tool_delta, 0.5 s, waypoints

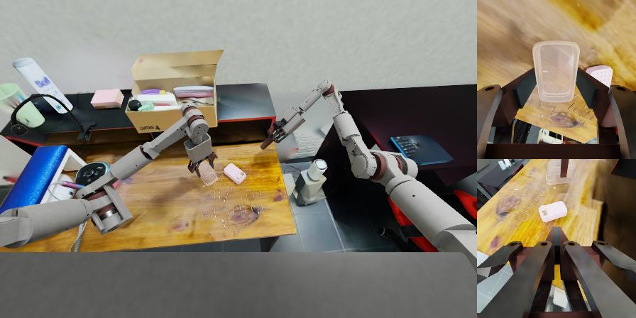R 114 646 526, -63 71 -31, -44 0 90, 0. L -133 682 424, 0 100 1, 79 -1 61, 56. Base. Head 0 55. Camera 765, 1 82 58, 100 -1 0

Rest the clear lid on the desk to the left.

R507500508 L510478502501499504494 E500500
